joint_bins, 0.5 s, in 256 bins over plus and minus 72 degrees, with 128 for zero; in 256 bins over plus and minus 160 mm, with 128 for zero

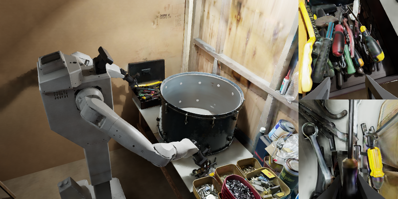R joints -57 -45 90 70 -92 -38 -38, 683 -364 60, 39 -28 -88, 11 -93 34, 22. L joints 0 82 -30 -82 66 14 12, 551 653 191, 68 -5 -73, -23 -96 -14, 49. Torso joints -205. Base. Camera -148 -1382 1500, 31 77 -56, 93 -37 0

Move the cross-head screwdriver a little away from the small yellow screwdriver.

128 129 128 125 129 129 129 0 117 151 121 111 150 113 118 140 128 128 128 128
